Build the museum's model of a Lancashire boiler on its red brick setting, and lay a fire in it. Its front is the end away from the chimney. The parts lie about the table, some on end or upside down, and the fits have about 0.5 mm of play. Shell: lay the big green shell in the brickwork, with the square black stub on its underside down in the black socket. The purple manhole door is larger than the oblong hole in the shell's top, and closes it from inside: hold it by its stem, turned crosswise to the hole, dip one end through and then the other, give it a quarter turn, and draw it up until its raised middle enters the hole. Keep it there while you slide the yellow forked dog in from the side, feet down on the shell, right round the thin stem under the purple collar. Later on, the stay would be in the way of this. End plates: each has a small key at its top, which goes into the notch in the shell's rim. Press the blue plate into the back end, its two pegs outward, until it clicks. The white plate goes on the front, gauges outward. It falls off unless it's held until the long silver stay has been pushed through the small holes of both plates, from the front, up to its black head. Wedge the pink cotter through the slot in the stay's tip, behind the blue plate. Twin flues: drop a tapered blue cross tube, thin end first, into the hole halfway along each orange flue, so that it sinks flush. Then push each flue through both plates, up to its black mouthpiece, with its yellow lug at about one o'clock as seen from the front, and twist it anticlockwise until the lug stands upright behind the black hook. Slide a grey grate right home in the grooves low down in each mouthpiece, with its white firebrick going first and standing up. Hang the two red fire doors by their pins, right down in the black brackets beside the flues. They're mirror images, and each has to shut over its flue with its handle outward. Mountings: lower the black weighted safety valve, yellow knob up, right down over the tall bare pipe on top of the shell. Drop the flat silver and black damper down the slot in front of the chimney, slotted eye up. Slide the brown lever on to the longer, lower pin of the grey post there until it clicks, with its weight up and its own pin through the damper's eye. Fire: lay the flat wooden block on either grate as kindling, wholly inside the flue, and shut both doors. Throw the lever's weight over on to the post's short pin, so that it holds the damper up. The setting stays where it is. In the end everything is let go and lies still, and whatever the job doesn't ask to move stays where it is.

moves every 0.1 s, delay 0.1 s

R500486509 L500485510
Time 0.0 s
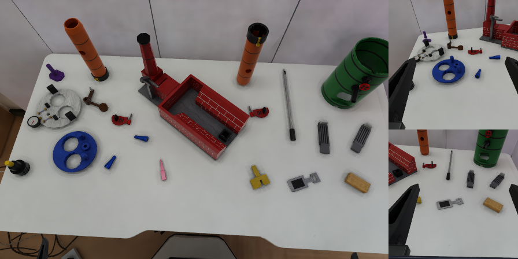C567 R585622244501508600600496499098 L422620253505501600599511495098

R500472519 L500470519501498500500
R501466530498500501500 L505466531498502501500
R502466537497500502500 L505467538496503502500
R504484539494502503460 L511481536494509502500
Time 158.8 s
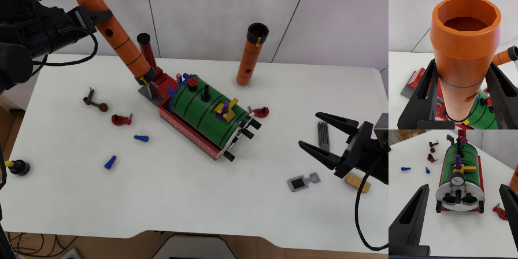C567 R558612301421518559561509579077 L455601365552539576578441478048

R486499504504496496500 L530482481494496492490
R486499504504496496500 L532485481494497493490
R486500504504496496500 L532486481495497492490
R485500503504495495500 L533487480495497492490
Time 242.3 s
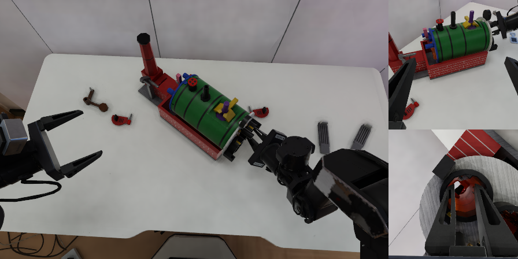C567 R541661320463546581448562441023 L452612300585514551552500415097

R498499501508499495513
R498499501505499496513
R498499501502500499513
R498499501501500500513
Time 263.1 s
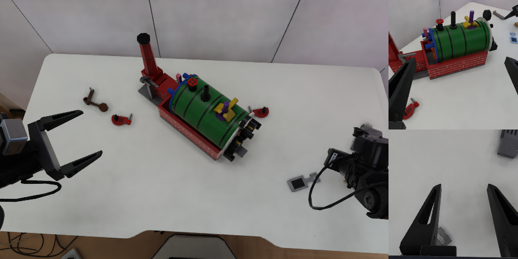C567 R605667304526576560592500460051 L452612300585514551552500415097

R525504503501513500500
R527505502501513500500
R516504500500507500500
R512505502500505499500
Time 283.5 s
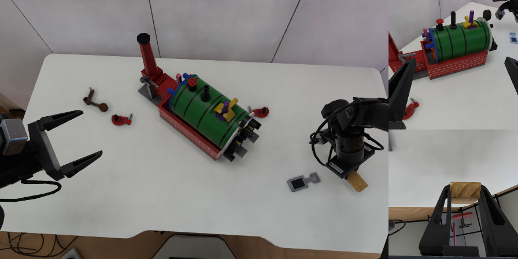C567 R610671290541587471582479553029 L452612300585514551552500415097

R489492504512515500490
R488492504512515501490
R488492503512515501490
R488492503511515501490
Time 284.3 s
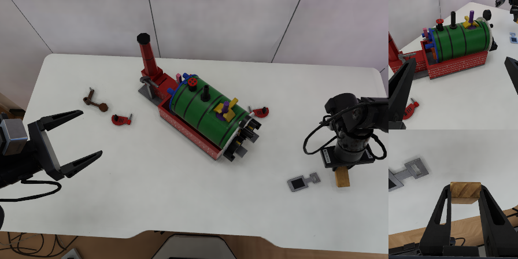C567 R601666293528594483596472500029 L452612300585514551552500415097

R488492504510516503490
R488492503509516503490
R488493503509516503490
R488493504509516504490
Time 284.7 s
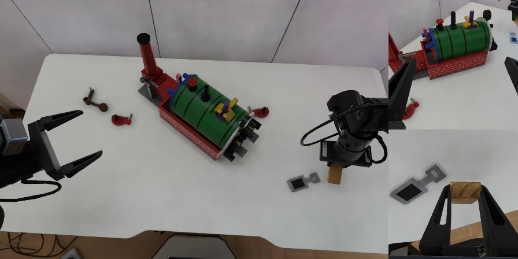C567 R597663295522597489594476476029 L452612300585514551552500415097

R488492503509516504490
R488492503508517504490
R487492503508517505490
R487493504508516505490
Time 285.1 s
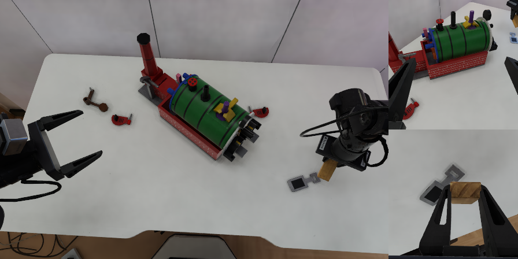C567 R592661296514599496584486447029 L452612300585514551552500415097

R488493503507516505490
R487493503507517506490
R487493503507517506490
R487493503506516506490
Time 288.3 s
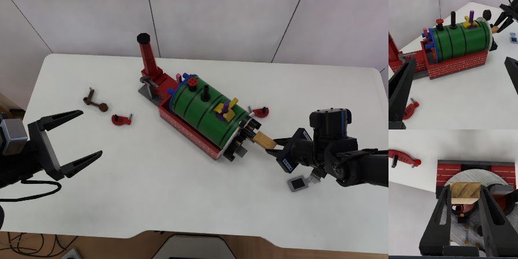C567 R554660309454579541435501424029 L452612300585514551552500415097

R492500505500500501490
R494499503
R497499501
R498500500
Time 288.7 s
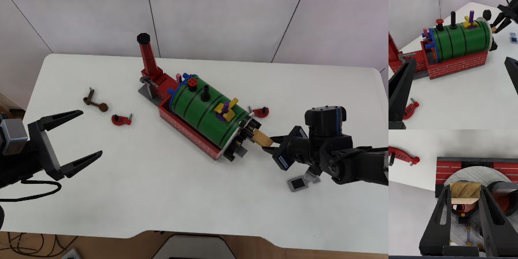C567 R552660310454579541434501425029 L452612300585514551552500415097

hold
hold
R498499500
hold
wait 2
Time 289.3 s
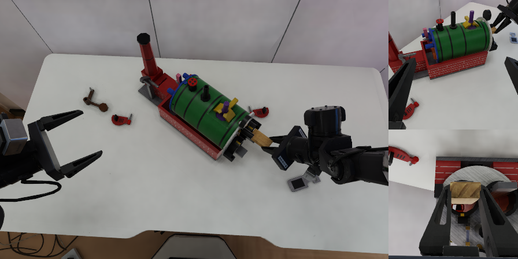C567 R552660310454579541434501425029 L452612300585514551552500415097

hold
R498500500
R496501501500499500490
R495500503
R495501505
R496501504
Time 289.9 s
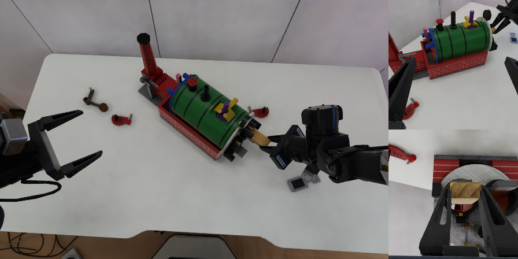C567 R550660311453579541435501424029 L452612300585514551552500415097

R496501503
R495501504
R496501503
R496501504
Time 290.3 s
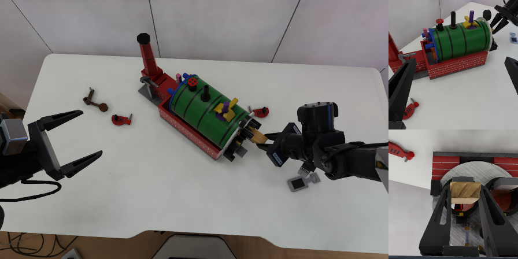C567 R548660313453578541435501424029 L452612300585514551552500415097

R496501504
R496501504
R496502503
R496502504
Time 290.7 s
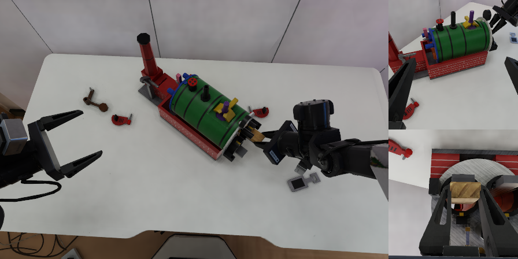C567 R546660314453578541435501424029 L452612300585514551552500415097

R496502503
R496501504
R495501505
R496501504
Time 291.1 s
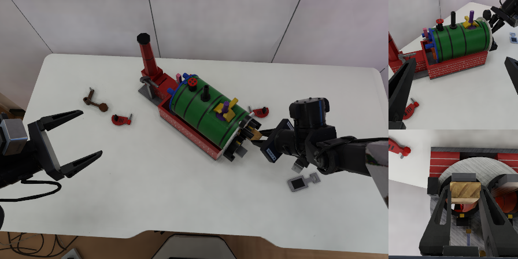C567 R545661316453579540435500424029 L452612300585514551552500415097

R498502501
hold
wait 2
R501501500500500499514
R501501500500500499508
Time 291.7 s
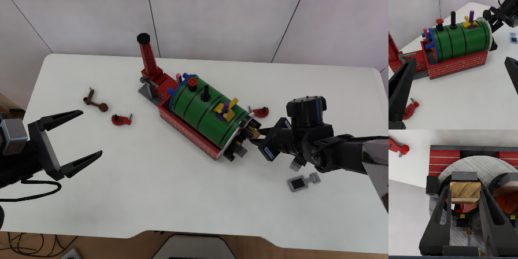C567 R544661316453579540435501424029 L452612300585514551552500415097

R500500500500500500505
hold
hold
hold
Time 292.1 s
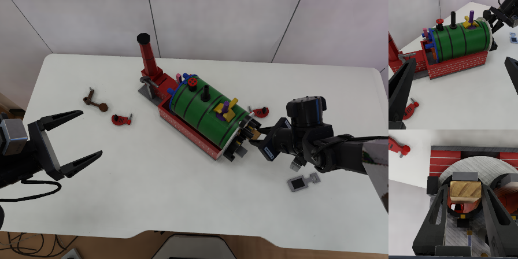C567 R544661316454579541435501424036 L452612300585514551552500415097

hold
R505500497
R511500493
R512500491
R512498494
R507498497501500500464
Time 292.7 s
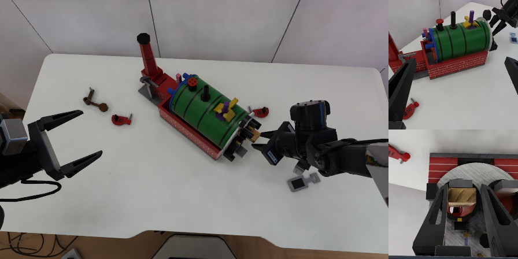C567 R546662314454579539435500424036 L452612300585514551552500415097

R504498500501500500464
R502498501501500500479
R502498501
R502498501
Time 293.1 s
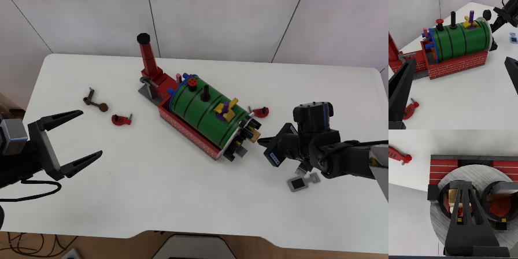C567 R547662313454579539435500424000 L452612300585514551552500415097

R501498501
R501498501
R495499504
R490500508
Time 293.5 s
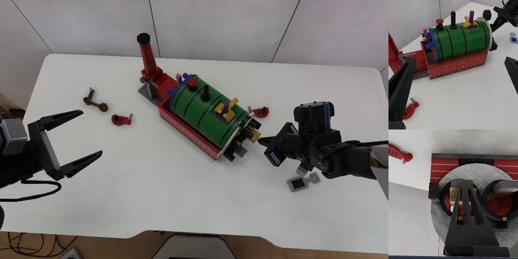C567 R547661313454579540435501424000 L452612300585514551552500415097

R487500510
R487502507
R489502506
R493502504
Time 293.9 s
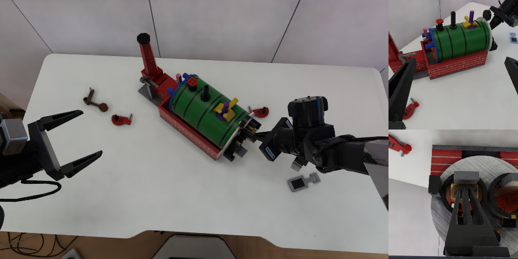C567 R544661317453578541435502424000 L452612300585514551552500415097

R494502503
R493502503
R492501504
R492501504
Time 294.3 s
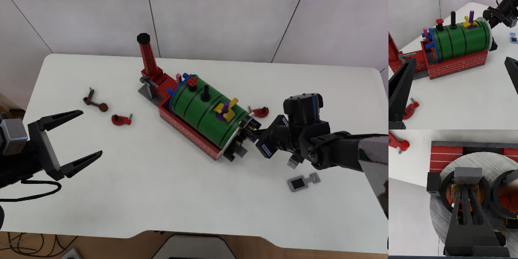C567 R542661318453578541435502424000 L452612300585514551552500415097

R494502503
R496502501
R497502500
R498501500
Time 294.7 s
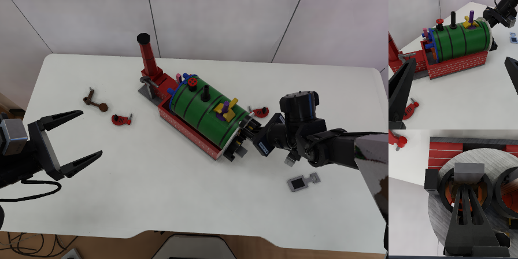C567 R541661320453578541435502424000 L452612300585514551552500415097

R498502499
R498502499
R498502499
R499501499
hold
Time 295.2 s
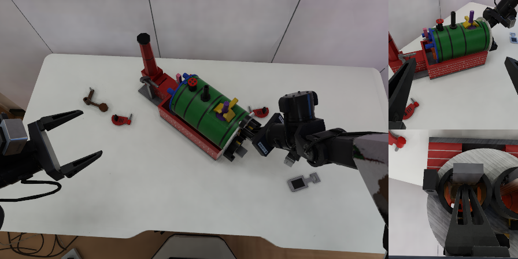C567 R541661319454579541435501424000 L452612300585514551552500415097

hold
hold
R509500494 L497513507495494500460
R518500487 L494527514491488501460
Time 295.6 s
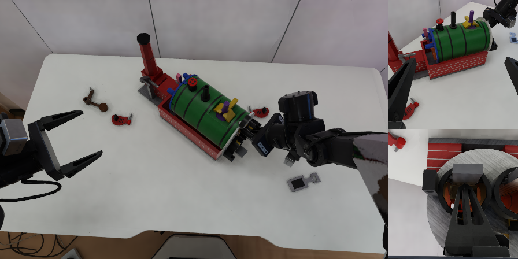C567 R541661319454579541435501424000 L452612300585514551552500415097

R515499489 L497523509493493501460
R514496493503498500500 L498523509493494501460
R512493492507494500500 L495528514492489502466
R511494494505496500500 L497524509493492501482
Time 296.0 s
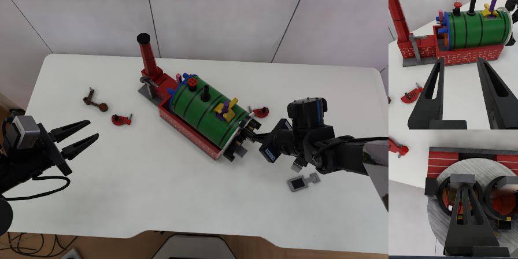C567 R545661315453578540438503422000 L449621306575522563565494424031

R512491494507494500540 L498526508492493501494
R512487494512490499540 L495529513492490502500
R512489495509493499540 L497525510493493502500
R511490495509493499540 L497526510492493502500
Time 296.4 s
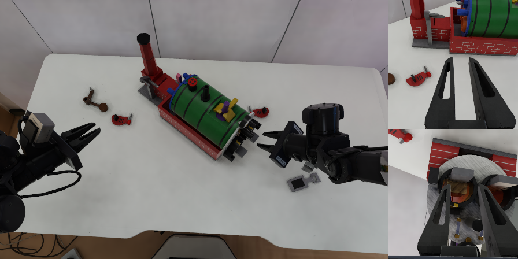C567 R549658312449574544447513416038 L447632311565530570575489435019

R511489494512491499540 L495529514492490503500
R511490495510494499538 L497525511494492502500
R511489496511493498521 L499520508495495502500
R511486495514490497508 L498518509495494502500
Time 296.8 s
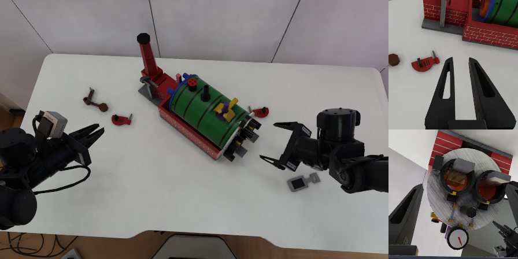C567 R552654310446569547457526413093 L444642316555539574583486445019

R513485494516490497500 L498520510495493502500
R513485494516490497500 L498522510495494502500
R513486494516491496500 L498521510495494502500
R512485495516491496500 L497520511496494503500
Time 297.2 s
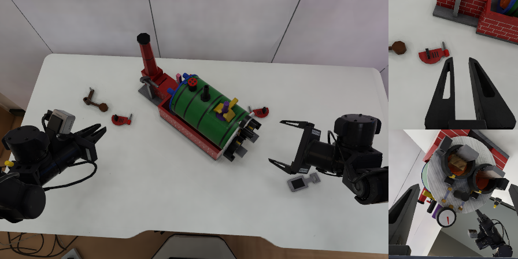C567 R555649308441562552473546416097 L443649320546546576588486455019

R511485494517491495500 L498520510496494503500
R512485495517492495500 L498521510495493503500
R512485494516492495500 L498521511496494503500
R512486495517493494500 L498522511496494503500
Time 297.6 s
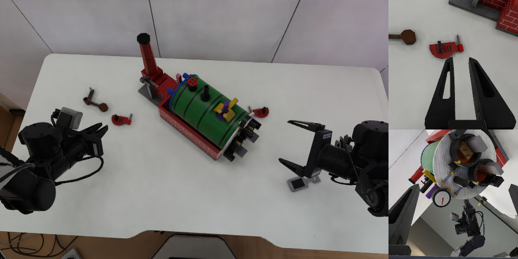C567 R559643306438554557489566426097 L441657324536552578593488465019

R511486495517493494500 L498523511495494504500
R511486494517493494500 L499522511496494504500
R511486495517493493500 L500519512497495502500
R511486495517494493500 L501519512497497502500
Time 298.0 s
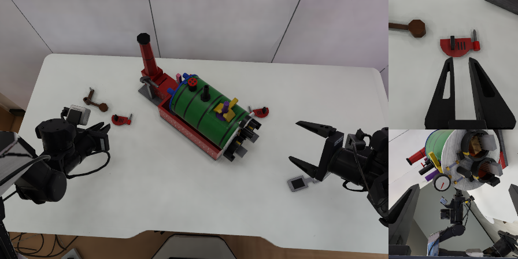C567 R562638304436546562504582443097 L439665328525558578596492475019

R510486495517494493500 L501517513498497502500
R511486495517494492500 L502516513499497502500
R511486495517495492500 L503511508
R511486495517495492500 L503505502
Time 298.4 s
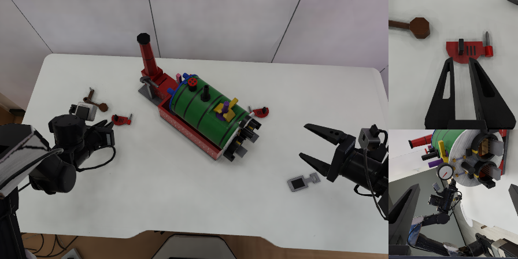C567 R566633302435538565519592465097 L439671333520560577598494479019

R510487494517495492500
R510486495517496492500
R510487495517496491500
R510487495517496490500
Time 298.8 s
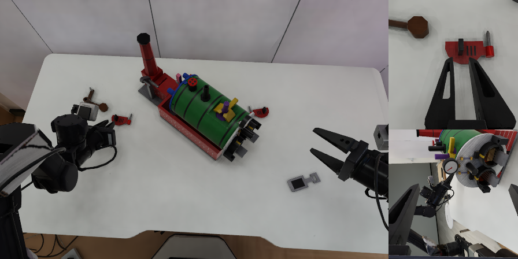C567 R568629300434532568531594486097 L439672333520560577598494479019

R510487495517496491500
R510486495517497491500
R510487495517497490500
R509486494517497490500
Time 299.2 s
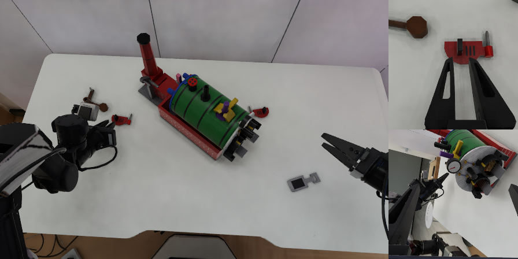C567 R572624298433525570546588513097 L439672333520560577598494479019

R510487495517497490500
R510487495517498489500
R510487495516498489500
R509487494517498489500
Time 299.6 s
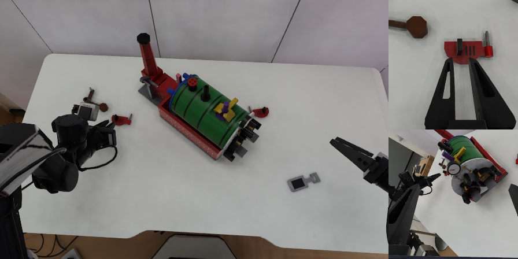C567 R575619296433519572558574535097 L439672333520560577598494479019

R507492496510499494500
R506493497508499495500
R506492497510499493500
R506491497511499493500
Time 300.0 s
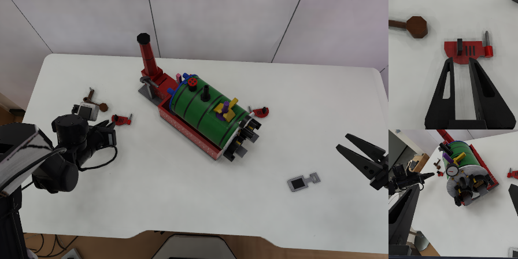C567 R577616295433515573564561546097 L439672333520560577598494479019

R504494497507500496500
R504495498506500496500
R505494497508500494500
R505493497509499493500
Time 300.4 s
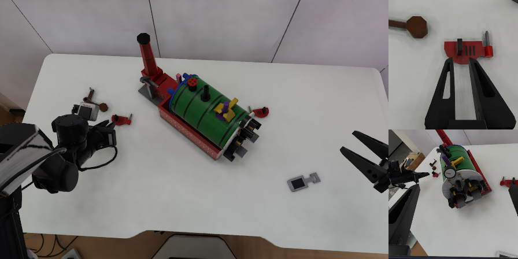C567 R578614294433513573568551553097 L439672333520560577598494479019

R505493497508499494500
R504495498505500497500
R503497499
R501498499
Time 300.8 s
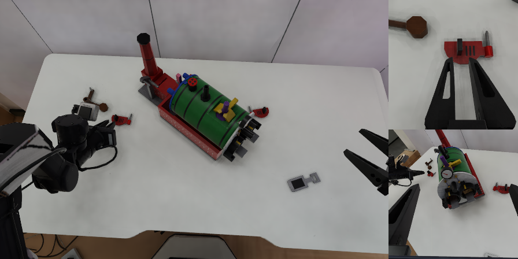C567 R580612294433511573570543557097 L439672333520560577598494479019

hold
hold
hold
hold
hold
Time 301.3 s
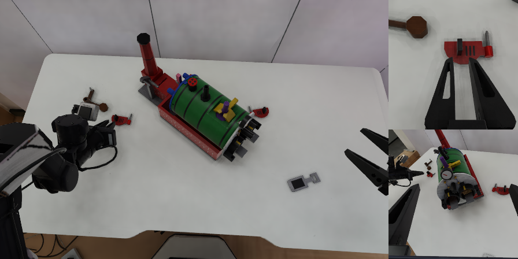C567 R580612294433511574570542558097 L439672333520560577598494479019

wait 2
L501505507
L503510513
L504514515
L504515514
L503512512
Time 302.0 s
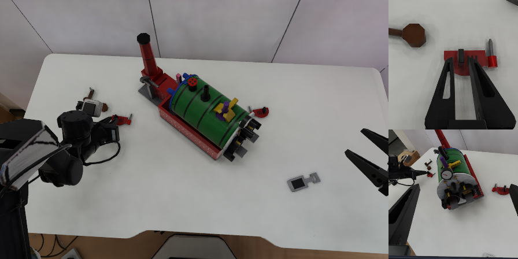C567 R580611294433511574570542558097 L441675338520560577598494479019

L503509509
L502506504
L501503501
L500501500499500500482
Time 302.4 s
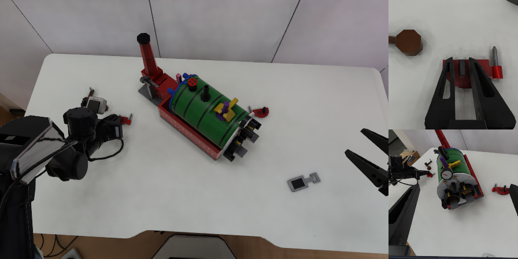C567 R580611294433511574570542558097 L442678341520560577598494479019

L500501500499500500482
L500500500500500500494
L500500500500500500495
L500500500500500500495
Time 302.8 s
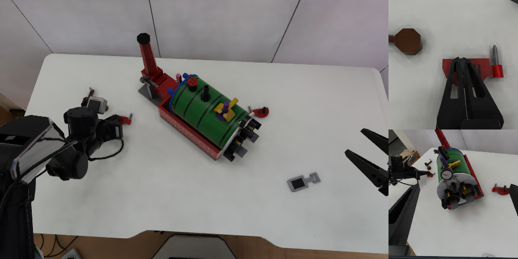C567 R580611294433511574570542558097 L442678341520561577598494479006

L500500500500500500495
L501492500
L501484499
L511482495501502500495
L519484491
L529492484500504500495
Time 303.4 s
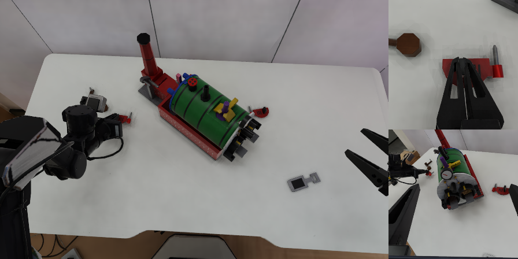C567 R580611294433511574570542558097 L443674340520561577598494479006

L533494481499505500495
L530495483500504499495
L530495483500504500495
L531497482500505500495
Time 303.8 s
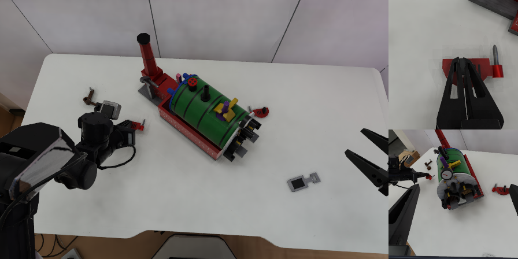C567 R580611294433511574570542558097 L454672334524562575597494475006

L535497480500506500495
L521498488500503500495
L522498488500504500495
L526497485500504500495
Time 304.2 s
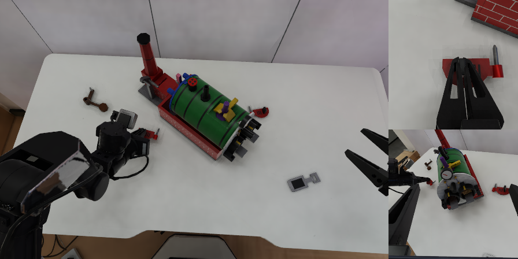C567 R580611294433511574570542558097 L465672326528562573595494469006

L535497480500506500495
L523497487501504500495
L522498488500504500495
L526499485500504500495
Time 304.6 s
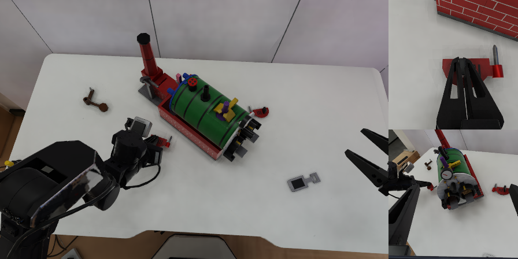C567 R580611294433511574570542558097 L475671321532562571593494464006

L535498480500506499495
L523498487501504499495
L521497488501504500495
L526498485500504500495
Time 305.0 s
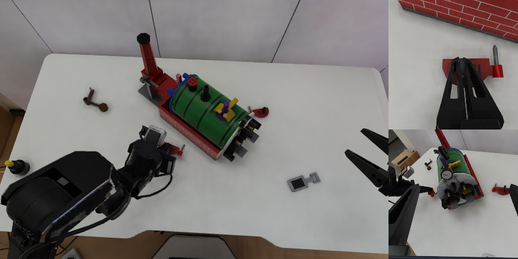C567 R580611294433511574570542558097 L484671314535562570591494459006

L535498480500506499495
L524497488501504499495
L522498489501503500495
L526499486501503500495
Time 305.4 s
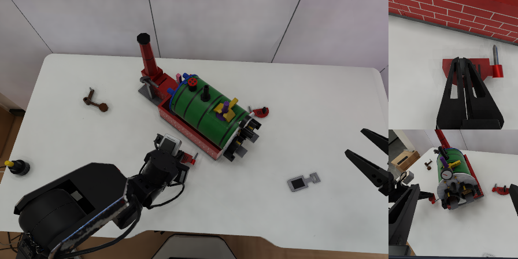C567 R580611294433511574570542558097 L494671308540562568589493454006

L536499480501506499495
L523499487500504500495
L521502488500503500495
L523501488500503500495
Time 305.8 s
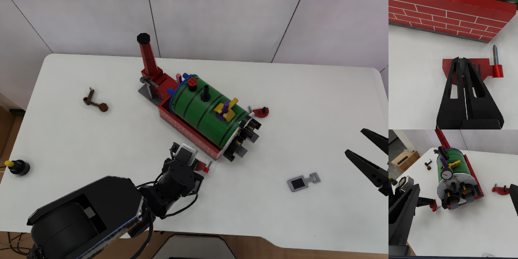C567 R580611294433511574570542558097 L504670302542561567587494451006

L527502484500504500495
L522501487500503500495
L513501492
L510504495
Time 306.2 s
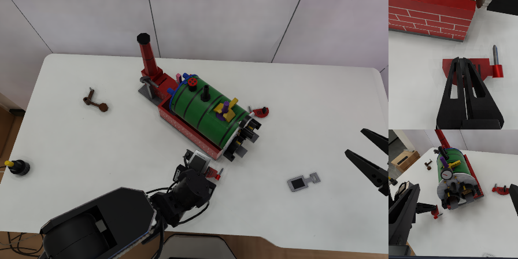C567 R580611294433511574570542558097 L512671297545561565585494447006

L508507496501501500495
L509508495
L507507496
L507505497
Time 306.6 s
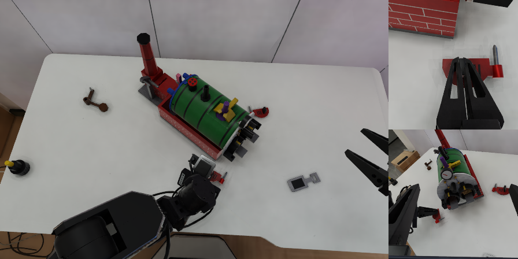C567 R580611294433511574570542558097 L515673295545561565584494446006

L506505497500501499495
L507505497
L506505497
L504503498
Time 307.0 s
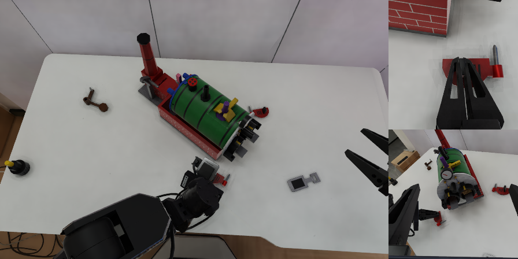C567 R580611294433511574570542558097 L516675294546561565584494446006

L502501499
hold
hold
L501501501
L501503501
